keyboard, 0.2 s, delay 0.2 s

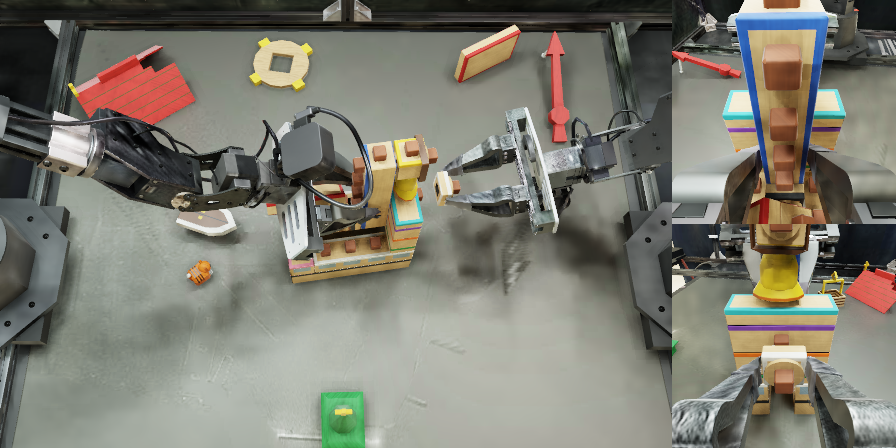R 138 704 341, -96 25 -13, -14 0 99, 31. L 37 700 325, 89 43 13, 14 1 -99, 31. Camera 839, 0 92 38, 100 0 0

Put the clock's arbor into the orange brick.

R> a3 f1 s1 x31 L> x31
